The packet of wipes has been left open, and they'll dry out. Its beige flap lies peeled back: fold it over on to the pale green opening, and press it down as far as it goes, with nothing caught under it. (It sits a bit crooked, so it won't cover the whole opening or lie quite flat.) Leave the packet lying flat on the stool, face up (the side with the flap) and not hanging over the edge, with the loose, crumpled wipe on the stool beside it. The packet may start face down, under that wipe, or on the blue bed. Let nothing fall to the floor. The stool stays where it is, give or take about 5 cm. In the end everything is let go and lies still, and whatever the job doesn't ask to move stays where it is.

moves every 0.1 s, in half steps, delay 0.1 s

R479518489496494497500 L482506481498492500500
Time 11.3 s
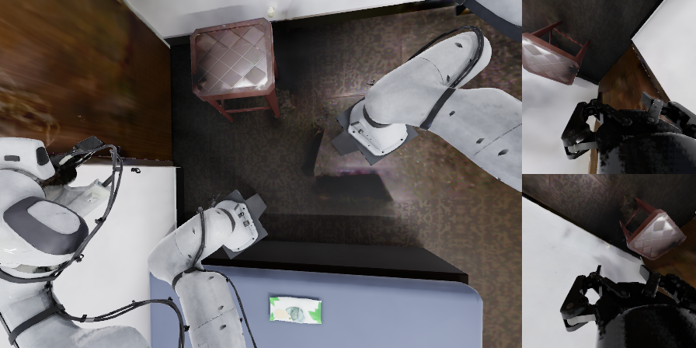C599 R537624385472589537418498443088e610577255 L370621267471587540419500441088e468579152

R457536478493488493500 L463510463494484501500
R441546472489484490500 L450514451490482501500
R462528485493490495500 L468510469494488499500
R464524483494490497500 L472508470496488499500
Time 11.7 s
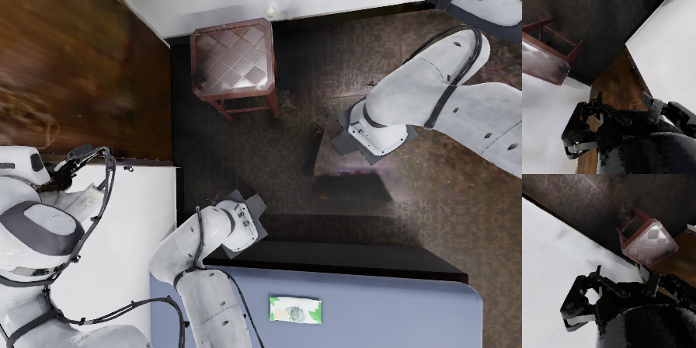C599 R528632380474592529424499435088e610573260 L362623260467589533426497433088e471577155

R457530476495486495500 L467512459494486501500
R442542466493482493500 L459516446492482501500
R460526483497488496500 L472512466494488499500
R464522479496488497500 L474510466496488499494
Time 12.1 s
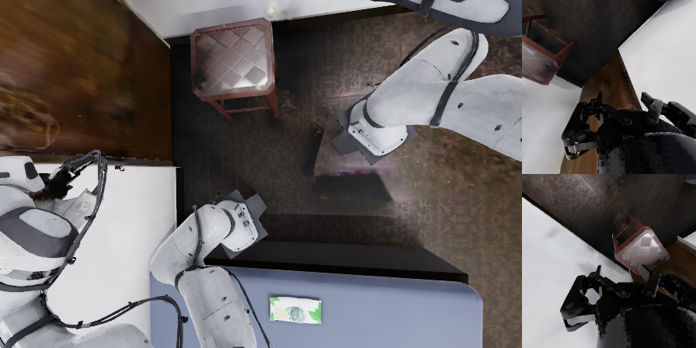C599 R520638376474594524430499428088e610569265 L357625252464590526433495426088e473576159

R458526470497486496500 L471510458496486499494
R443538462495482495500 L463514443494484499500
R459526478498488498500 L477510463494490499500
R465522475498488498500 L479512463494488499500
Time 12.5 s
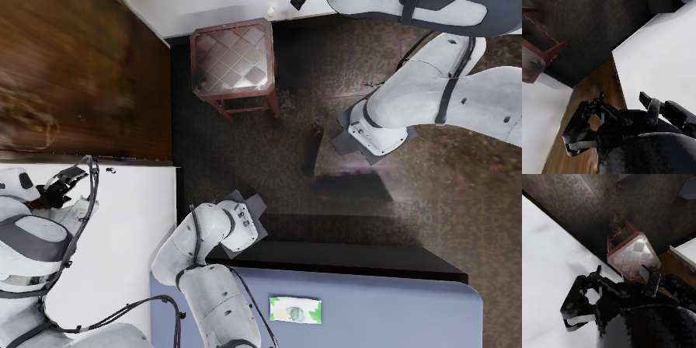C599 R511643370475595519438499421088e609566271 L351627243462590520440493420082e475575163

R460524464499484496500 L476512454494484499500
R446534454497482496500 L470516439494482499500
R463524475496488499500 L481512461496490499500
R468520471498488500500 L483512463496490499500
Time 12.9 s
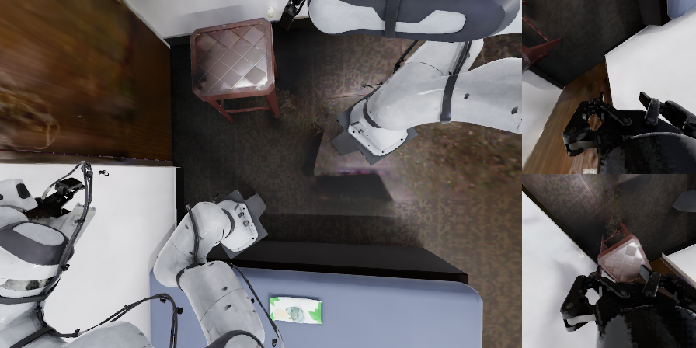C599 R502650362476596514448499415088e608562277 L346630233461591512450490414082e477573167

R463520461498484498500 L482514453496486499500
R451532447498482498500 L478518437494482499500
R466524469498488498500 L486512458496490499500
R470520468500488500500 L487512462498490500495e499498504
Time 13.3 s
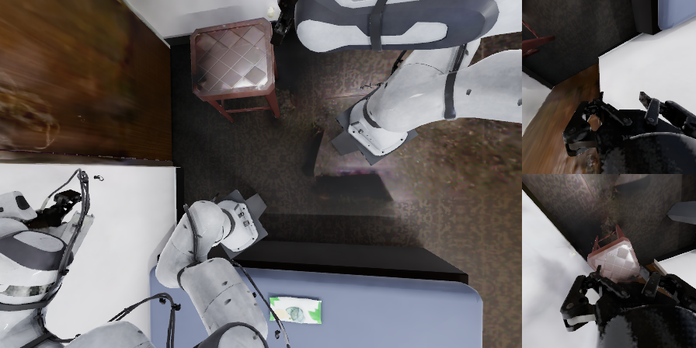C599 R495654354476596511458499409088e606560282 L343632223461592505458488410082e478572171

R468520455500484500500 L486514452498486500495
R457530442498482500500 L484518435496482499500
R470522466498488500500 L490514456496488499500
R472518466500488500500 L491512458496490499500
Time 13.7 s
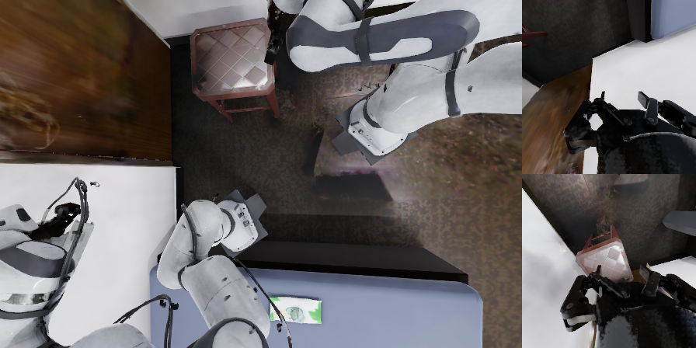C599 R488659345475597507468499405088e603558286 L340635212461592500468487406076e479571173

R472520452500484500500 L493514451496488497500
R464528435500482500500 L493518434494484497500
R475520460500488500500 L496512457496488499500
R479516461500488500500 L497512461496488499500
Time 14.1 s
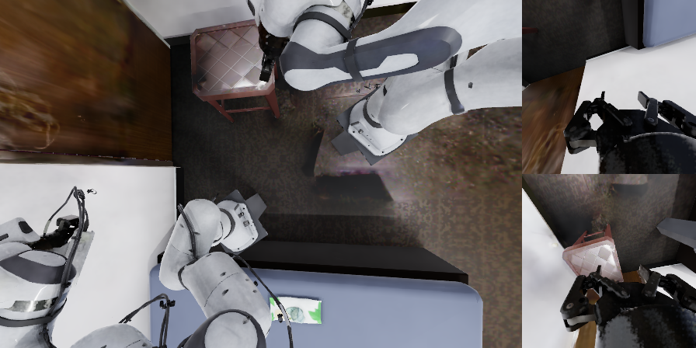C599 R482663335475597505479500402088e600556290 L339638202463593494477484404076e480570177

R477518448500484500500 L499516449496486499500
R471524432500480502500 L499520433496484499500
R480518457500488502500 L498514457498490500500
R486514458498488502500 L501514460498490500494
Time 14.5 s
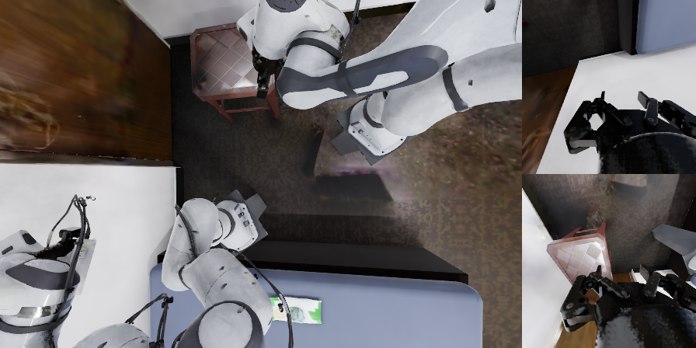C599 R478666325474597503490500401088e598554292 L339640193464593489486483403076e481570180

R483516445498484500500 L505516450496486499494e499498506
R478522426500482502500 L507518432496484499500
R484516455500488502500 L503514460498490500500
R490514456500488502500 L505512460498490500500
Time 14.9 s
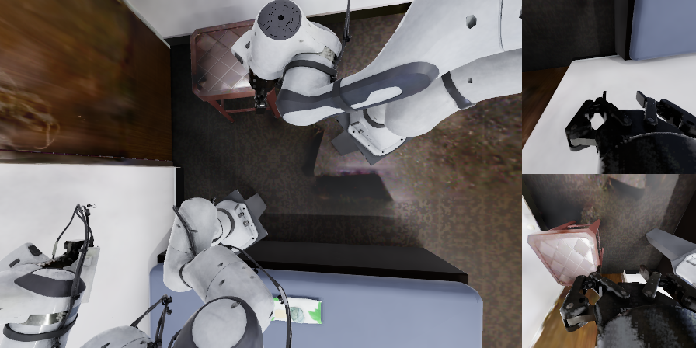C599 R475670313473596499502500400088e594553295 L341643182466593484495481402070e481569183

R491516444500484500500 L509516451496486497500
R486522425500482502500 L515520435494484499500
R490516452498490502500 L508514459496490499500
R494512457498488500500 L511516461496490499500
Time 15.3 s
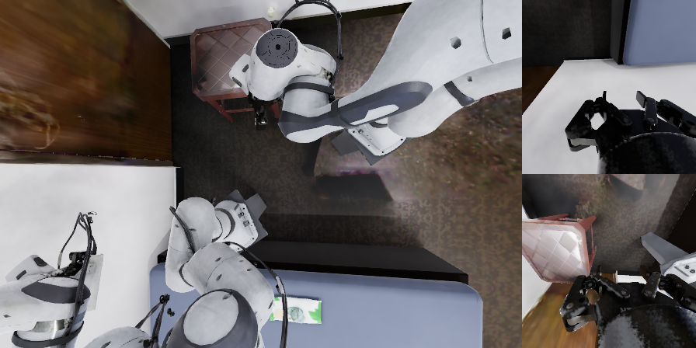C599 R473673301472596496512500401088e591552296 L343646171469592478505479402070e482568186

R496514443500484500500 L515516452496488499500
R494518423500482502500 L520520438496486499500
R495516451500488502500 L513514461498490500500
R500514458498488502500 L515514464496490499495
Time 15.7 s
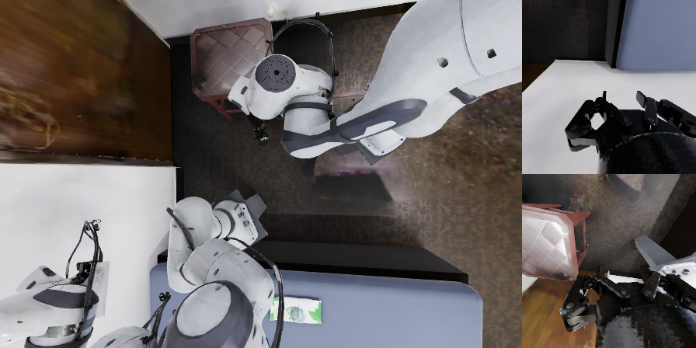C599 R472676289472596493524500403088e587552297 L347650162472592474513477404070e482568189

R500514443498484502500 L518516454494486499495e501500504
R502518424498482502500 L528522439494484499500e503500510
R500514452500488500500 L517516462498492500500
R502512456500488500500 L519514466498490500500
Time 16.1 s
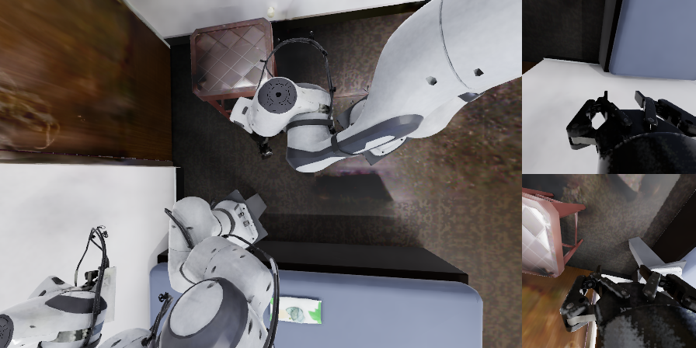C599 R473679277473596490534500406088e584551298 L351653152475592469522474406065e483568192

R506514442500484502500 L526518457496486499500
R508518424498482502500 L534522444494486499500
R504514452498490502500 L521516464496492499500
R506512456498488502500 L523516467496490499500
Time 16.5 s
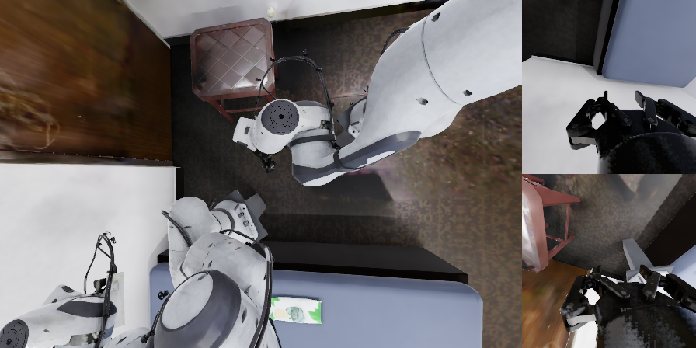C599 R474682266473595486544500410088e580551297 L357656144478591465530472409065e482567195

R512514443500484502500 L527518461494486497500
R518518426498482502500 L537522449494484497500
R508512453500488500500 L525514467496492499500e502500502
R510512457498488500500 L524516469496492499495e504502501
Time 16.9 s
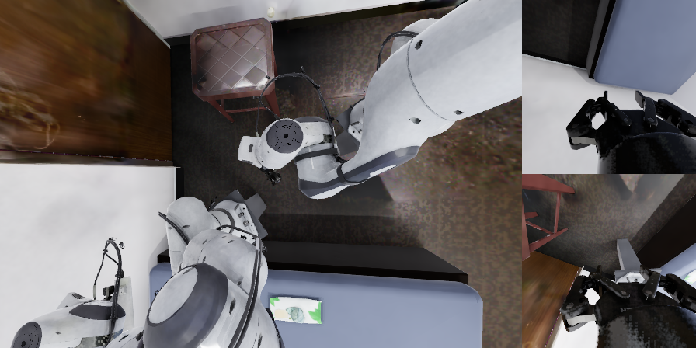C599 R477684254474595483554500416088e576551296 L363659135483590460538468413065e481566198

R515514446500484502500 L533520464496486499495
R522518428498482502500 L544522456494484497500
R513514451498490502500 L528516470496490497500
R512512457498490502500 L528516473496490497500
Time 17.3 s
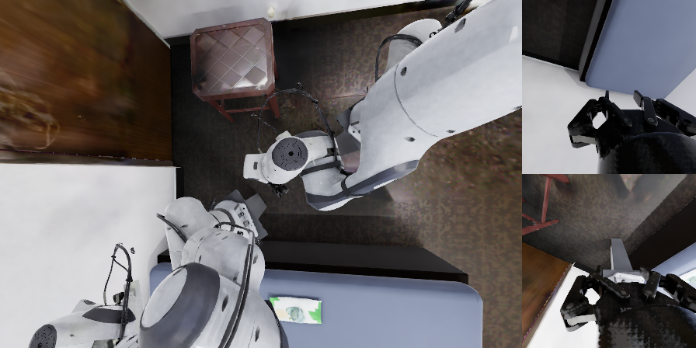C599 R480687243475595479563500422088e571552294 L370663128489589456545465418060e480565200

R519514446500484502500 L535520466494486497500
R528518429498480502500 L548524458492484497500
R516512454498488502500 L530516474496492499500e496498501
R514512459498488502500 L531516476496490497500e496498497
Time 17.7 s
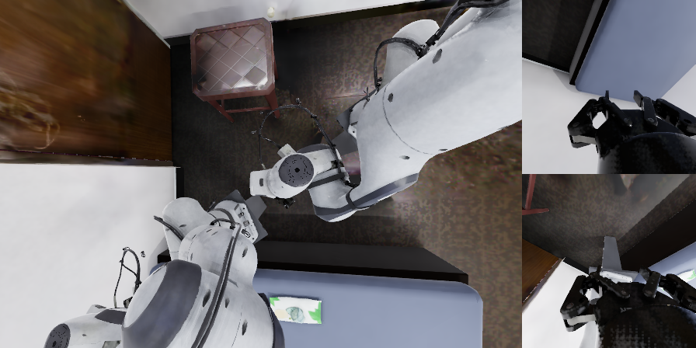C599 R485690232476594475571500430088e567552292 L378667122495588452552462424060e478563202

R523514449498484502500 L538520471497486496500
R530518429498482500500 L549524464495484495500
R518516456498488500500 L532516474496490497500
R514514459498488502500 L533516476496490497495
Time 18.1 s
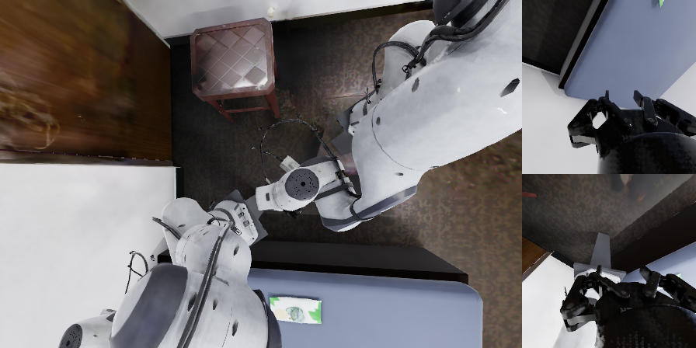C599 R490693221479594472579499438088e562554289 L386670116502586450558458430060e475562203

R519516448497482504500 L542522475497486496495
R530520429496480501500 L553526467497484494500
R516516454498488500500 L531516478496490497500
R510514457498488502500 L533516480497488496500
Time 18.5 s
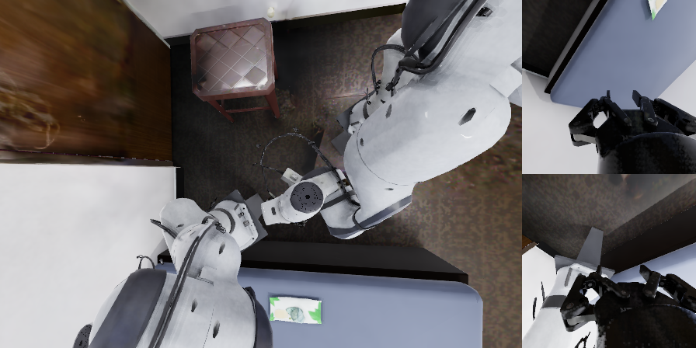C599 R494696210481593468586499448088e556556285 L395674111509585449563455437055e472560203

R515514446498484502500 L545522480497484496500
R524520429496482501500 L554528473497484494500
R510516453496488501500 L533518480499490496500
R510514455496490501500 L535520482499488496500
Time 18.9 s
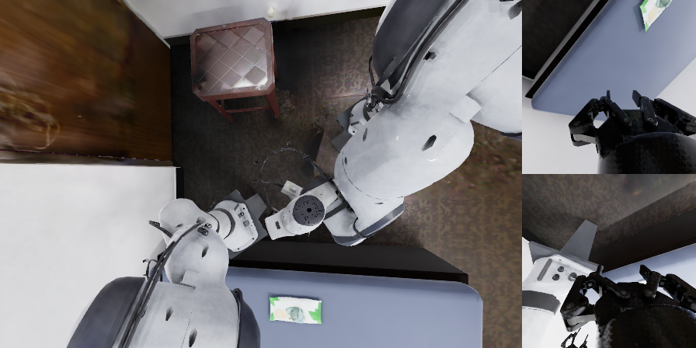C599 R498699198484592464591500458088e550559281 L404679107518584449568451444055e467558201

R513514447498486502500 L543522480497484494500e478492481
R520516426496482501500 L558528477497484492500e471490478
R511514451496488501500 L534518484499490496500
R508514457496490501500 L536518487499488496494
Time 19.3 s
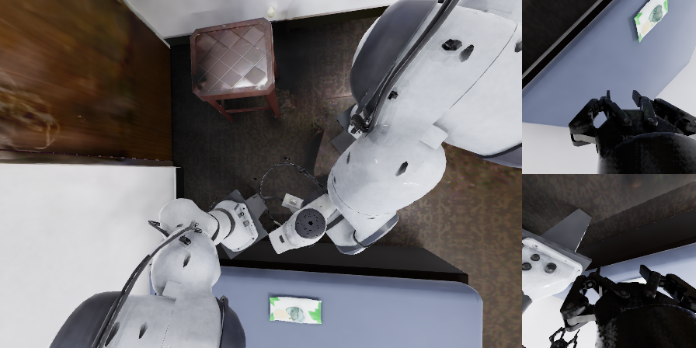C599 R501701187487590460595500468088e546563275 L413683103527582450571448452055e462556198

R513512445498488502500 L547522484497484494494
R520514426496486499500 L557530481497482490500
R511514451498490500500 L534520486499490494500
R504514456496490501500 L534520488501490496500
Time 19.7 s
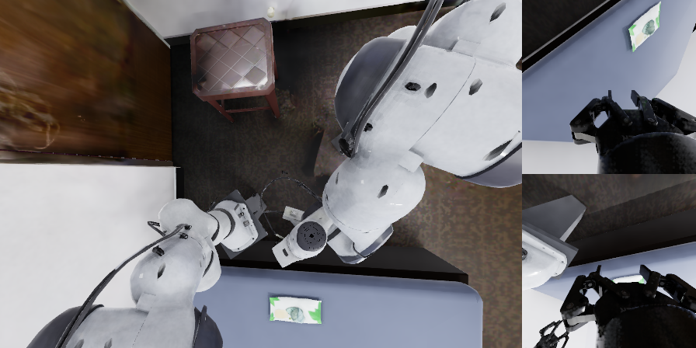C599 R504704175490589457597499476088e542567270 L422688100537580453573443461049e454554194

R509512445496488501500 L546522488499484494500
R520514426494486501500 L559530484499482490500
R509512451496492499500 L532520488499490494500
R504510454496492501500 L533522492501488496500
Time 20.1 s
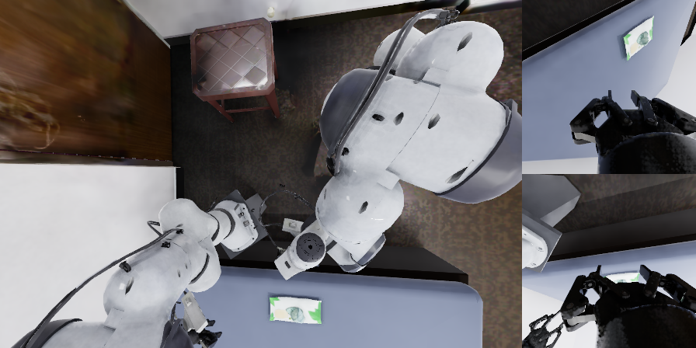C599 R507706165493588453599500483088e539572265 L431692098545578456574440468049e446553190

R510510443496490501500 L549524495501484494500
R516514423496488499500 L560532490501482490500
R509514449498492500500 L532522490501488494500
R502510454496492501500 L531522494501488494495
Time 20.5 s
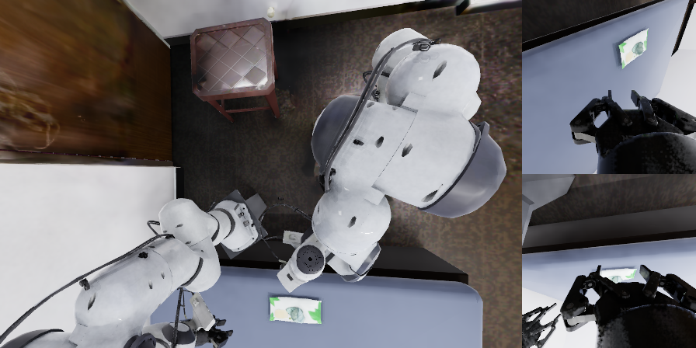C599 R510708152496586450600499491088e536578259 L442697097554575462573436477049e432554183

R507510446496490501500 L547524496503484494495
R512514425494488499500 L559532496503480490500
R505512446496492499500 L533522494503488494500
R500508452496492499500 L531522496503488494500
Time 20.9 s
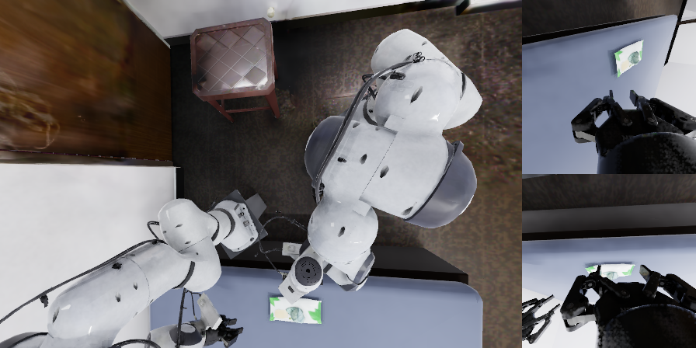C599 R511710141499585447600500497088e535584255 L451701096561573470572433483044e419557177

R504508442496490499500 L546526502503482494500
R506510422494490499500 L561534498505480491500
R501512446496494499500 L531526496503490494500
R498510451496494499500 L528522500503488494500
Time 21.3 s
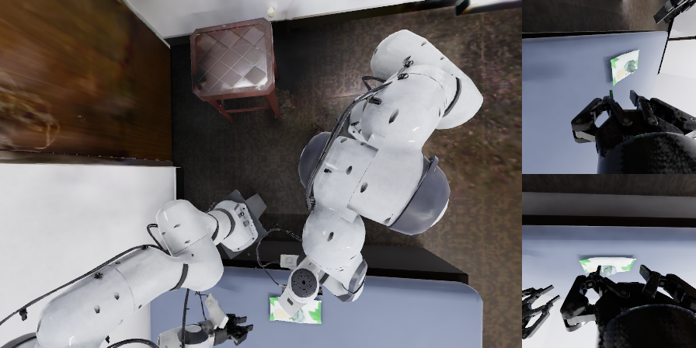C599 R513712128503583444600499504088e532593249 L461707096568570479570429490044e408563168

R496508443494492499500 L544524504505484495500
R494510427494490499500 L554532503507482491500
R497512447496492499500 L533526498505488495500
R494506457496494499500 L522520501504490497494
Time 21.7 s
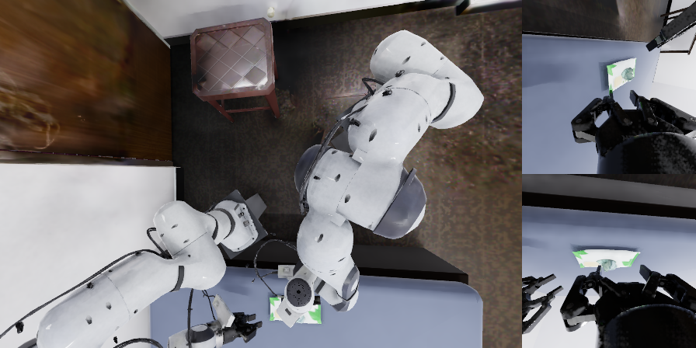C599 R512713116506581441600500510088e530601246 L469712097573567489567426496044e404569161

R493502463 L524516503504490497494
R491506464496496499500 L528518504504490497500e489526474
R492506471e491534493 L518516500503492496500
R495504477498498500500 L512512500502494498500
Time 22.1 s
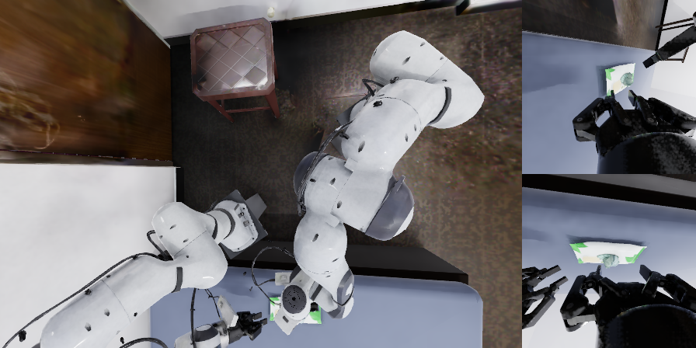C599 R511713110507579439599500512088e530607243 L474715098575566495566425498038e402573157

R494504483 L512508502502496498500
R496502483498498500500 L512508502502496498500
R498500484 L510508501502496498500
R496504483498496500500 L508508499
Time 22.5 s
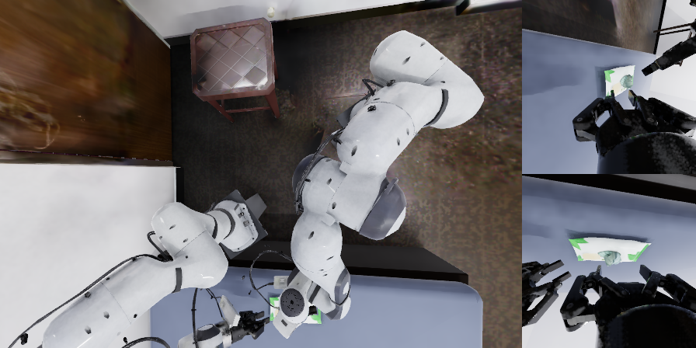C599 R510714106508578438599500513088e529611242 L476716098576565498565424500038e402576154

R496504485 L510508501502496498500
R497504490 L508506501
R499502496 L502504500
hold
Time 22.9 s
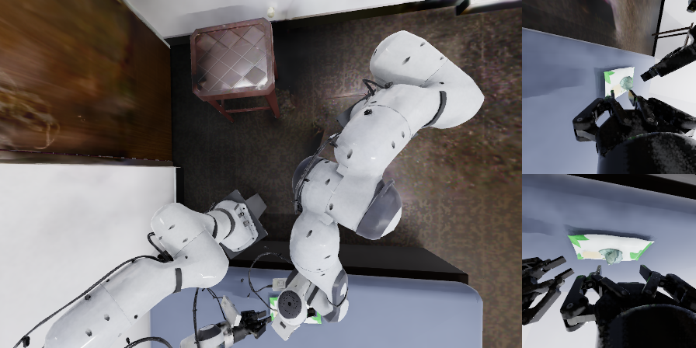C599 R509714104509578438599500514088e529614241 L478717098577564500564423500038e402577153

hold
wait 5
R496522481500498500500
R491544460500496500500
R489548458
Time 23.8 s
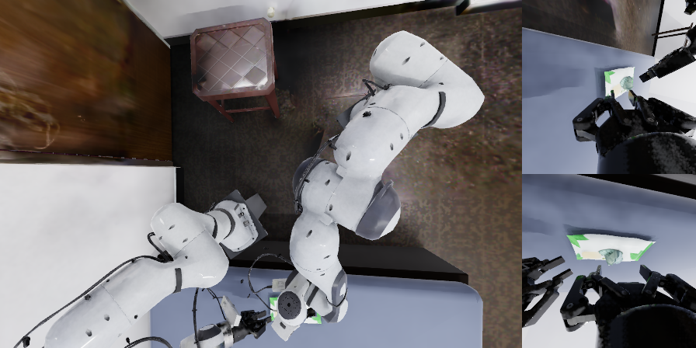C599 R509718101510578439599500516088e530618240 L478717098577564500564423500038e401577153

R491540464498496500500
R494530471
R495532475
R501532478
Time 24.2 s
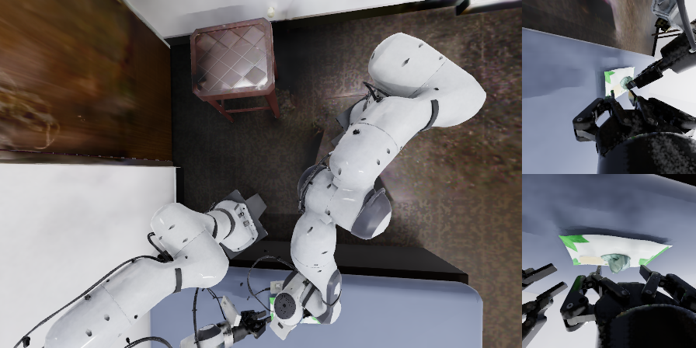C599 R507727095512578438598499518088e533632236 L478717098577564500564423500038e401577153

R504514488500500500460
R499500496500500500460
R498494502500500500460
R500498502500500500460
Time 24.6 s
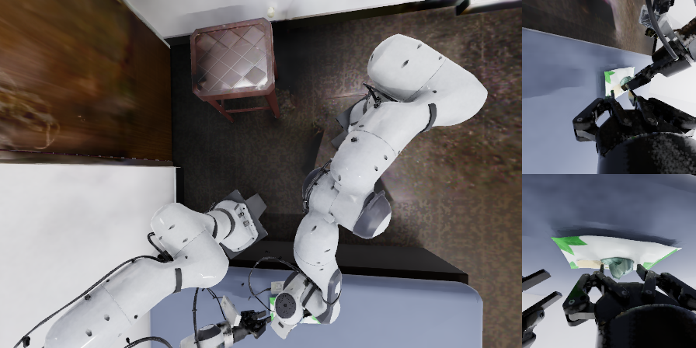C599 R507729094511578438598500518067e535637235 L478717098577564500564423500038e401577153

R502500502500500500460
R502500502502500500460
R502502502502500500460
R500500500500500500460
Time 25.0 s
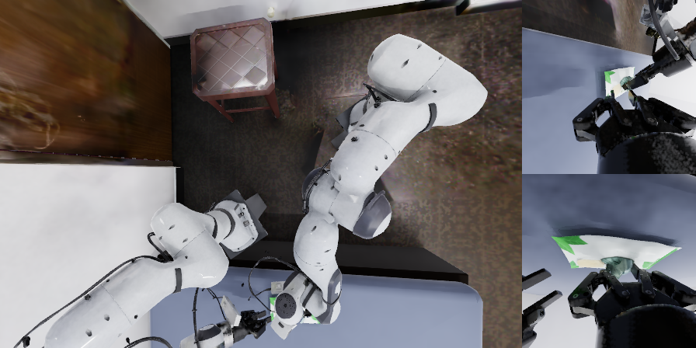C599 R508728094511578438598500518053e535636235 L478717098577564500564423500038e401577153

R500500500500500500460
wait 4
R500474502
R499448504
R502428512
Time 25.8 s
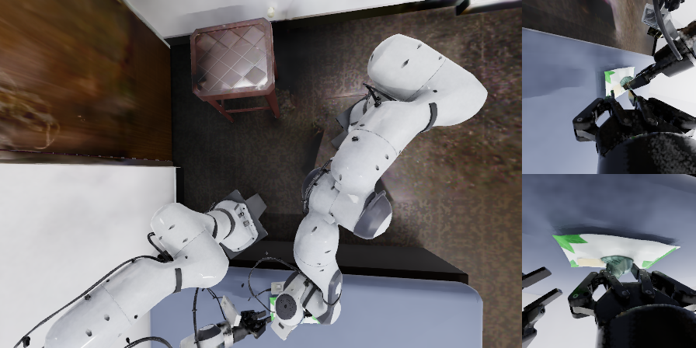C599 R508726094511578438598500518053e534634235 L478717098577564500564423500038e401577153

R503430523
R508430543504504501490
R510422558506506501490
R515416571508506501490
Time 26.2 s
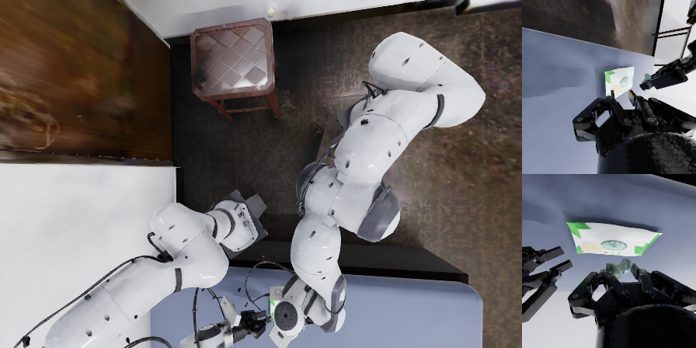C599 R509709101510579440599500516053e531613241 L478717098577564500564423500038e401577153

R512418572506506501490
R506456543
R504488515
R503508492
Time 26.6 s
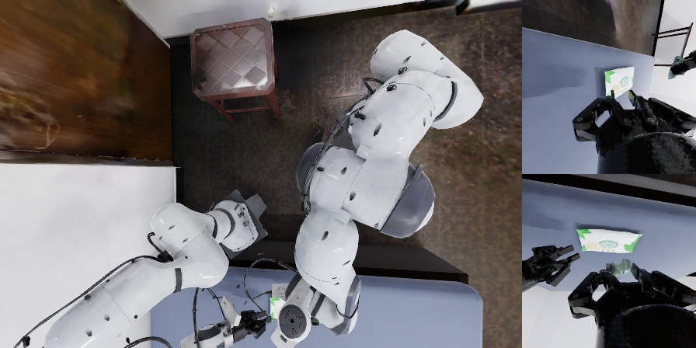C599 R510698111508581442599500513053e531597247 L478717098577564500564423500038e401577153

R499504492
R501494496
R500494498
hold
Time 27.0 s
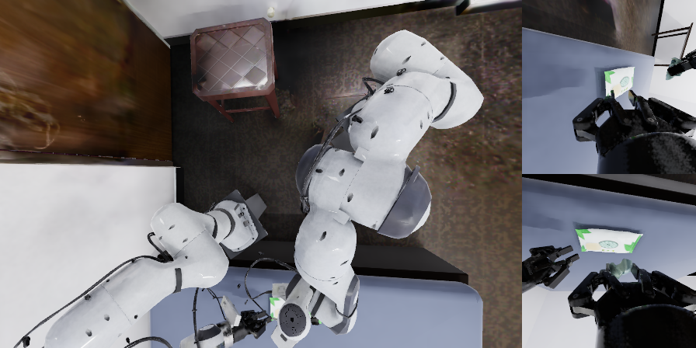C599 R510698110508581442599500513053e531598247 L478717098577564500564423500038e401578152

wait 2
L495526495
L491546493
L491556491
L493542493
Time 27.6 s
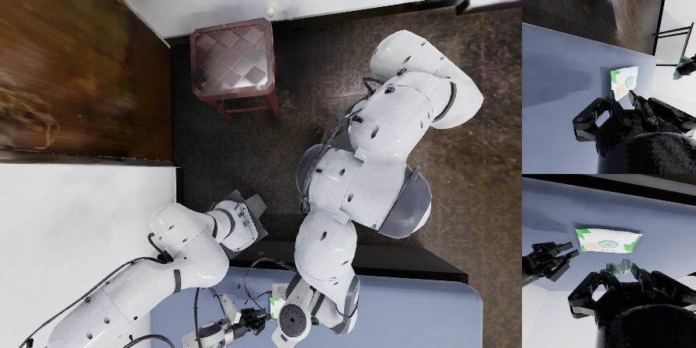C599 R510698110508581442599500513053e531598247 L476725097577564500564423500038e399582150

L497518494
L502510498
L506512501
L506516501
